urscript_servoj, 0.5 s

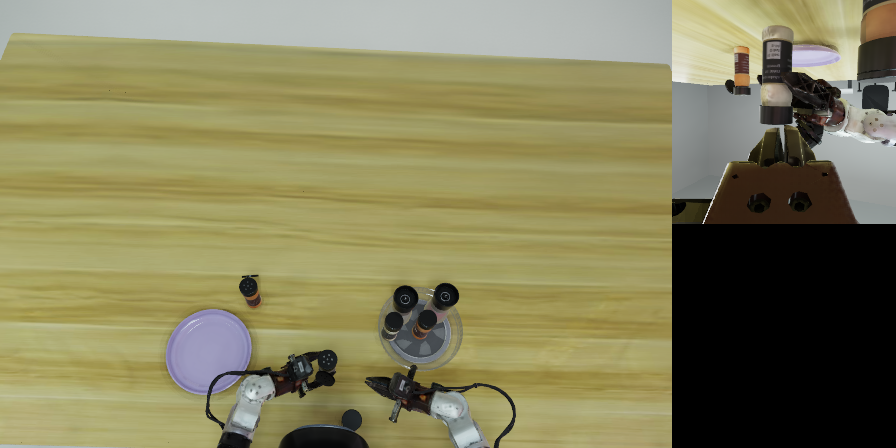R joints 11 -53 20 -12 30 -7 48, 195 -83 153, 31 89 -33, -94 33 0, 0. L joints 6 15 -14 -2 4 5 -50, 235 7 102, 43 -83 -34, 88 47 -3, 37. Camera 21 -2 1218, 44 0 -90, 5 -100 2
servoj([0.1974, -0.9264, 0.3498, -0.2123, 0.5317, -0.1280, 0.8426]) # right
rq_move(255) # right
servoj([0.1088, 0.2560, -0.2442, -0.0291, 0.0715, 0.0817, -0.8722]) # left
rq_move(137) # left

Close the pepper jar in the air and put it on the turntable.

servoj([0.1959, -0.9534, 0.3501, -0.2484, 0.5418, -0.1168, 0.8721]) # right
servoj([0.0498, 0.1795, -0.3112, -0.0378, 0.1276, 0.1499, -0.8153]) # left
rq_move(255) # left
